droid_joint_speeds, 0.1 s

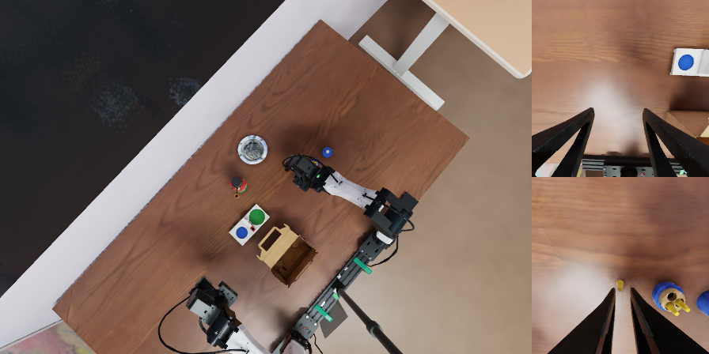R joints 5 108 63 -28 0 0, 387 -226 34, 29 1 -96, 7 -100 1, 20. L joints 5 89 78 -64 1 6, 328 284 183, 25 1 -97, -1 -100 -1, 61. Camera 358 -5 1345, 10 -9 -99, -75 -66 -1

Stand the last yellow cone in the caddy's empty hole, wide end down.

[0.00, 0.00, -0.02, 0.00, 0.00, 0.00, 0.79, 0.00, 0.00, 0.00, 0.00, 0.00, 0.00, 0.36]
